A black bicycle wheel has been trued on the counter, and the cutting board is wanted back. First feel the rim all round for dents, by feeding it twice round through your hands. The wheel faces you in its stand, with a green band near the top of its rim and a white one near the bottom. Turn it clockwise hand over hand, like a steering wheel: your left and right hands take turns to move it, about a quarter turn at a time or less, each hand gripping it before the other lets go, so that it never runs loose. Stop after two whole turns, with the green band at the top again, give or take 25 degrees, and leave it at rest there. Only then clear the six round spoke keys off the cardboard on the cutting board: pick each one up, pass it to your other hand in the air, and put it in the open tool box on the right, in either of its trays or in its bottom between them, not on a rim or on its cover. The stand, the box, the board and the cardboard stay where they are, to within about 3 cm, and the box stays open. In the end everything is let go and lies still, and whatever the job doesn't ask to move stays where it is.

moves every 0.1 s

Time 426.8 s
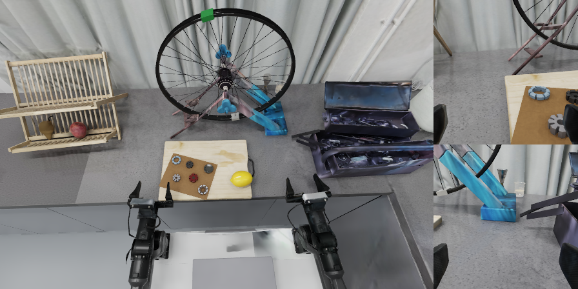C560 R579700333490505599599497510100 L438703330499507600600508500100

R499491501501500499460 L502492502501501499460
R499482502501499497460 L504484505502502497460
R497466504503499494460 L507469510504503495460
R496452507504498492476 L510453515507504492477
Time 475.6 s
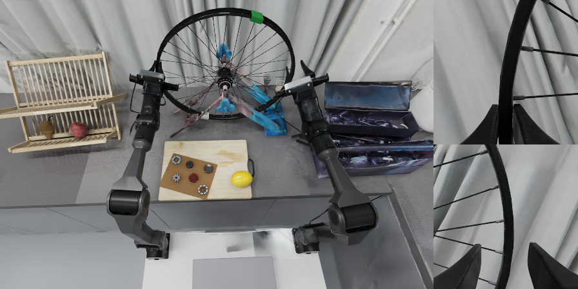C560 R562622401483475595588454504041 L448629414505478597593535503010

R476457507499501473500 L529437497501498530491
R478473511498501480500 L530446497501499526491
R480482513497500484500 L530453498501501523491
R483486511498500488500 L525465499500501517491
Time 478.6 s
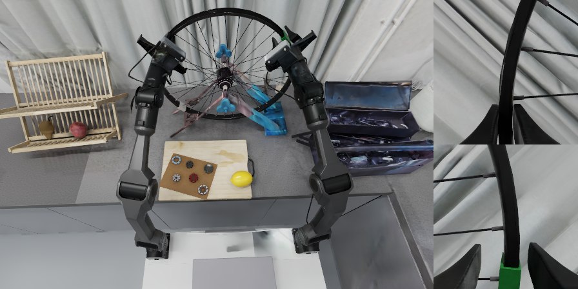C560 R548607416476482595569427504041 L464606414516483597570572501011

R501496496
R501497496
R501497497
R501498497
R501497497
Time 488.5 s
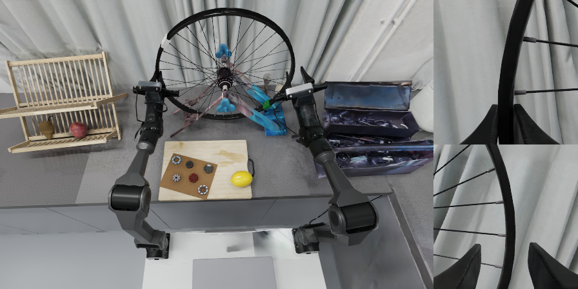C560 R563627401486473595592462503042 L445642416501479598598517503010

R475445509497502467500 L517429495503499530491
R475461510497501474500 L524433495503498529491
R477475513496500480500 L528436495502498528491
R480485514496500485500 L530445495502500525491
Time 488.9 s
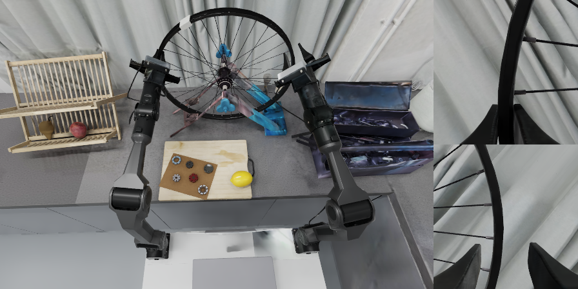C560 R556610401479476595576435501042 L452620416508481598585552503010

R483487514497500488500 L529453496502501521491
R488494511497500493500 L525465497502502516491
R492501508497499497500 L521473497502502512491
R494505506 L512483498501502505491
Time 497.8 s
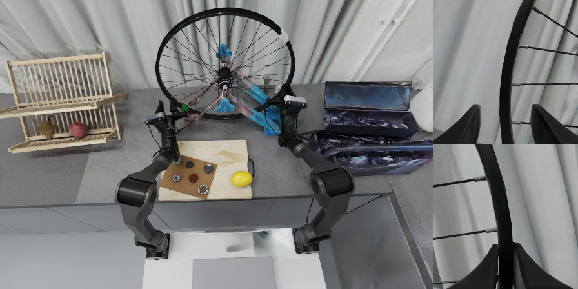C560 R569662416505474596597522501011 L447671407487477596594467504042

R499504501 L500497526
R499504501 L500498525
R499504501 L501500522
R499504501 L502501514
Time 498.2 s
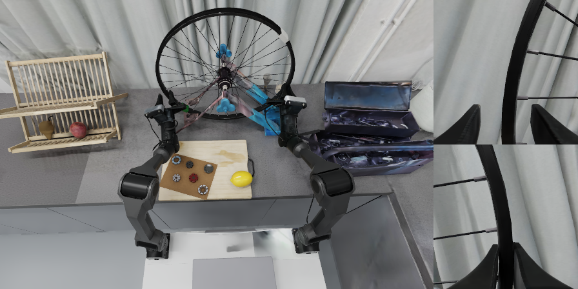C560 R569662416505474596597522501011 L445670414486477596594466505042

R499504501 L504502507
R499504501 L504502503
R499504501 L503501503
R499504501 L504501502
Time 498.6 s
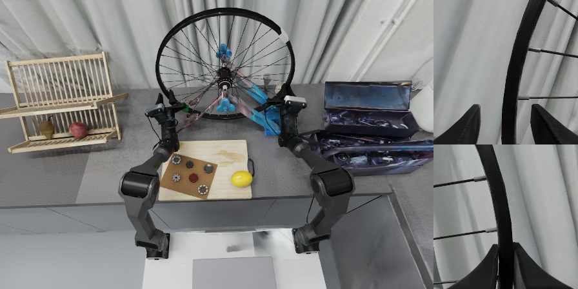C560 R569662416505474596597522501011 L445670415487478597594466505042

R499504501 L504501502
R499504501 L503500502
R499504501
R499504501
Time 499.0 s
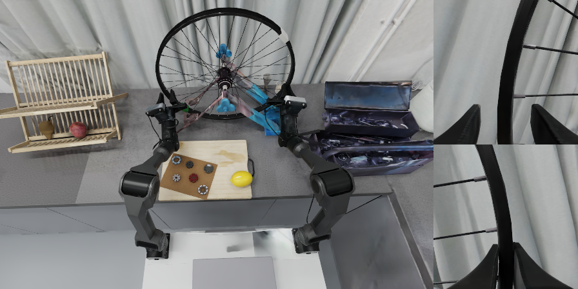C560 R569662416505474596597522501011 L446670416488478597595468504042

R499504501
R499504501
R499504501 L499500500500500500460
R499504501 L499500500500500500460
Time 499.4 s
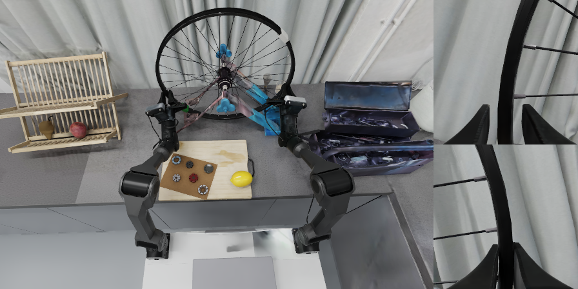C560 R569662416505474596597522501011 L446670416489478597595468504018

R499504501 L500500500500500500475
R499504501 L500500500500500500491
R499504501 L500500500500500499491
R499504501 L500500500500500499491
R499504501
R499504501
R499504501
R499504501
R499504501
R499504501
R499504501
R499504501
R499504501501499502532
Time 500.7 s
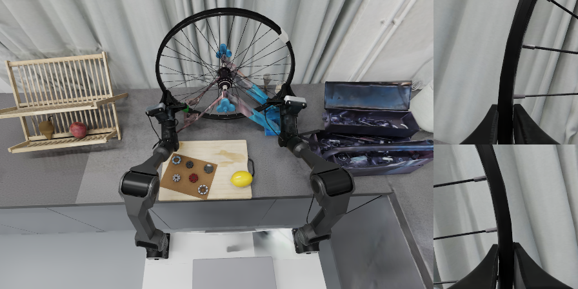C560 R569662416505474596598522501015 L446670416489478597595469504011

R499504501501499502532
R499503501501498503523
R499501502501498503505
R499501502500498503500
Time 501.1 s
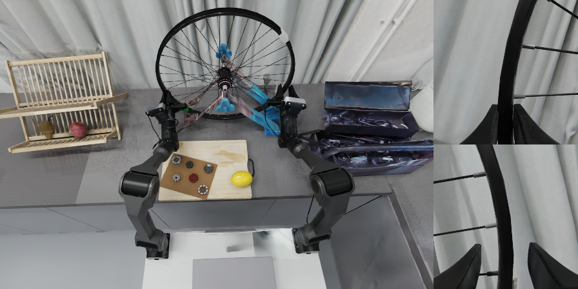C560 R568663416505474596597523501041 L446670416489478597595469504011

hold
hold
R500502494
R500505486
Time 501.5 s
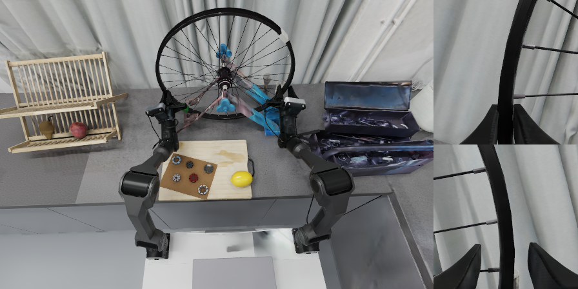C560 R568664415505475597597524502041 L446670416489478597595469504011

R499505474501500499500 L498492499500500503491
R498500465502499499500 L495484499500500506491
R498478467502498491500 L493470498500499513491
R499457473502498482500 L492457498501499519491
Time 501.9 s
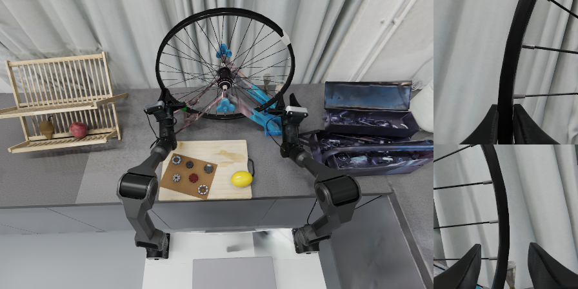C560 R568663406502473596598520503041 L445666416491477597597477504010

R499442480501499473500 L494444497501499525491
R500440486499500468500 L495436496501499528491
R494437493498501464500 L501433496501499530491
R489434497498502462500 L506432496500500530491
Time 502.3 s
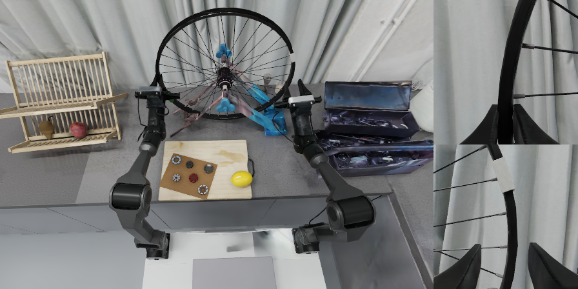C560 R566640401490472595599484506041 L444645415499476597599510504010

R482435501498503461500 L512434496500499529491
R478436503497503462500 L517436496500499528491
R477446505497503468500 L523441496500498527491
R476457507497502473500 L526444497499498526491
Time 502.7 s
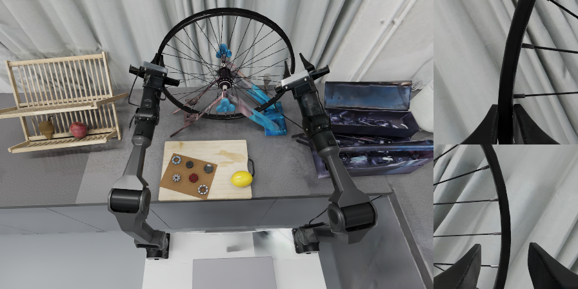C560 R559616401481474595584445502041 L451622415507478597589546504010

R479472510497501479500 L528452497499499524491
R481482511496500484500 L527459498499501520491
R483486510497500487500 L522471499499501515491
R485486508498500489500 L518478499500502511491
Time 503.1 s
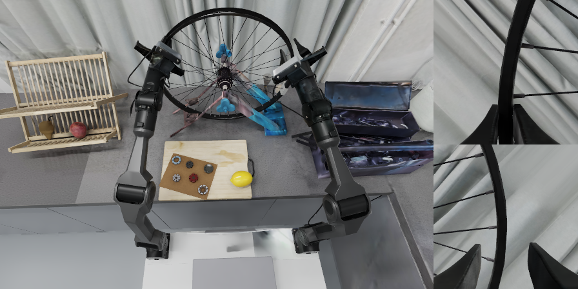C560 R553608403477479595571429502041 L461608415514482597573568502010

R489492505498500494500 L510488500500502504491
R493498504498499498500 L504495501
R496502503
R497503503498499502500 L500500501499501497491
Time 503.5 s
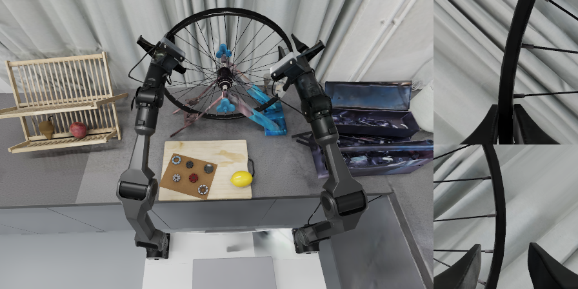C560 R551606404476480595566425501041 L463606415515482597570572502010

R497503502498499502500 L499500501499501497491
R497502501498498503500 L499500501499501496491
R497501501498499502500 L500501501500501496491
R498501501 L500501501500501496491
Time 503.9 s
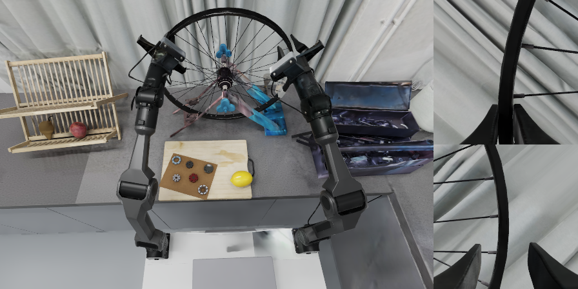C560 R551606404476481595567426503041 L463606415516483597569572502010

L500501501499501497491
L500501501499501497491
L500501501500501497491
L500501501500501497491
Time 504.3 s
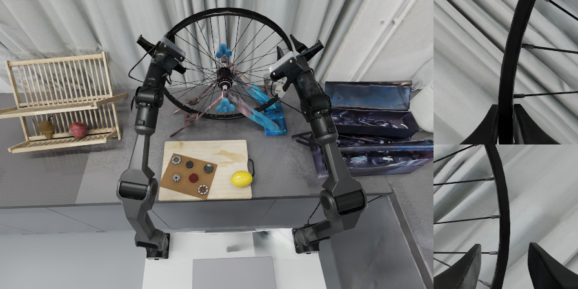C560 R550607405476482595568427503041 L463606415516483597570572502010

R499499505 L500501501500500497491
R498499511 L500501501500500497491
R498498518500500501500 L500501501499501496491
R497498524 L499501501500501497491
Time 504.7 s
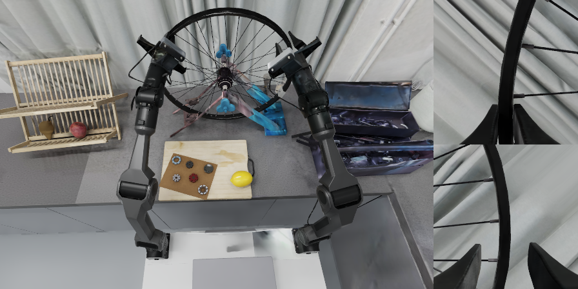C560 R549606409476481595568427503041 L463606415516483597570572502010

R498498522 L500501501500501497491
R499498519500500501500 L500501501500500497491
R501497509
R503495502 L500501501499501497491
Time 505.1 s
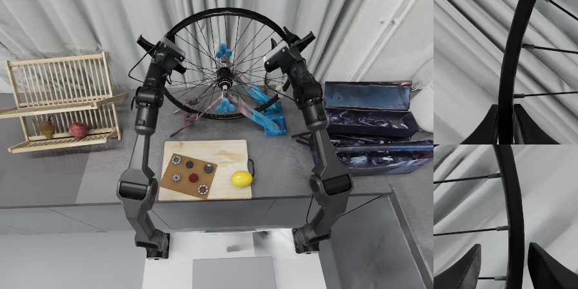C560 R547608416475483595568427504041 L463606415516483597570572502010

R504494497 L500501501500501497491
R504493495
R504493495
R504493495
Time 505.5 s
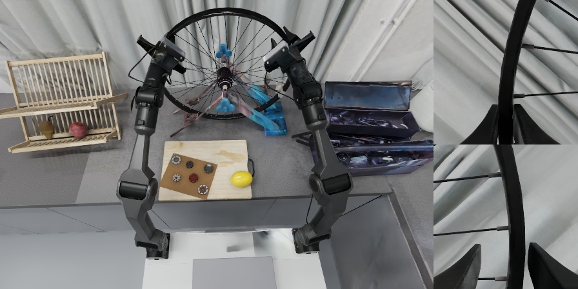C560 R548608416476483595568427504041 L463606415516483597570572501010

R504494496
R503494496
R502494496
R501495496
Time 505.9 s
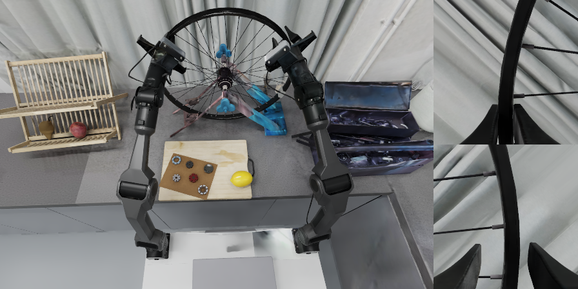C560 R548607416476482595569427504041 L463606415516483597570572501010

R500497497
R500498499
hold
hold
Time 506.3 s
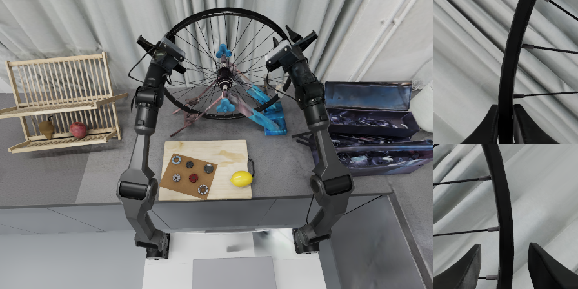C560 R549606415476481595569427503041 L463606415516483597570572501010

hold
R500501501500500500460
R500501501500500500460
R500501501500500500474
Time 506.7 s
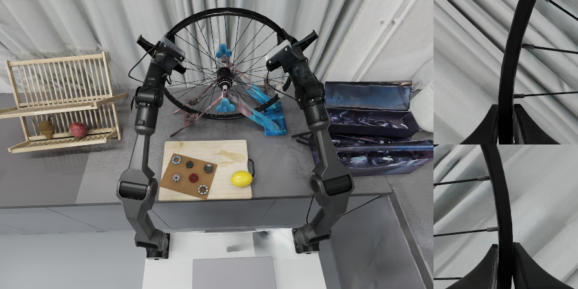C560 R549606415476481595569428503012 L463606415516483597570572501010

R499501501500500500489
R500501501500501499489
R500501501500501499489
hold
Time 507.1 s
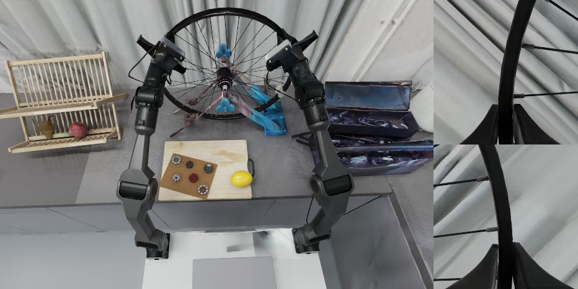C560 R549606415476481595570429503011 L463606415516483597570572501010

hold
hold
hold
L500500501500500497540
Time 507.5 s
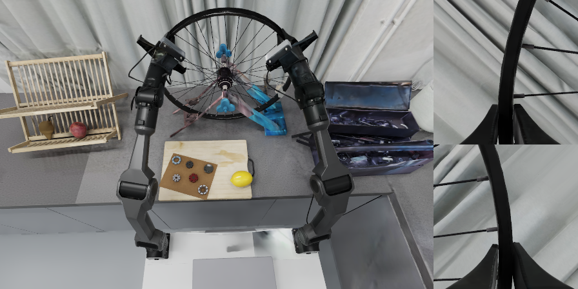C560 R549606415476481595570429503011 L463606415516483597571571501015

L500500501500500497540
L500500500500500499537
L499499499501499503517
L499498499502499504500
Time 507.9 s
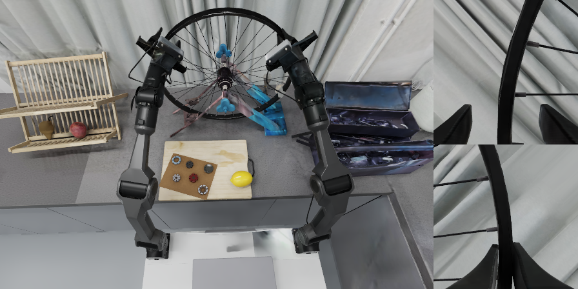C560 R549606415476481595570429503011 L463607415515483597574567500057

L500499499501499504500
hold
hold
L498501492
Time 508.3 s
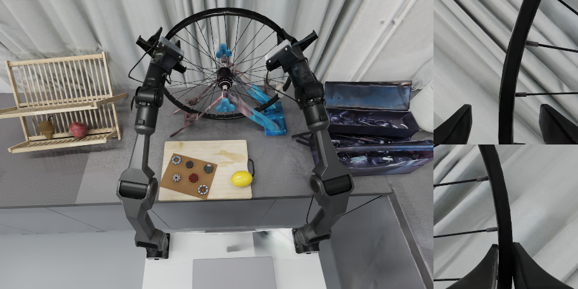C560 R549606415476481595570429503011 L462607415515483597572569501057

L497503485499500500500
R507507500500500504490 L495504476
R513513500500500508490 L494503469500501497500
R524527501500500516490 L493516465492501495500
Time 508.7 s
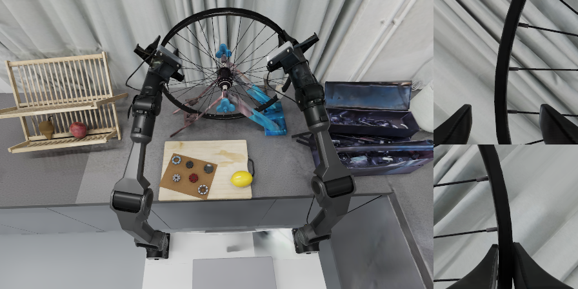C560 R551608415477479595574432503011 L461610408515486598572569499057

R532538502499500523490 L493529463485502493500
R536551502499500529490 L494549465473501489500
R537559502499499533490 L495565467464501488500
R533567503499499536490 L495579468458498487500
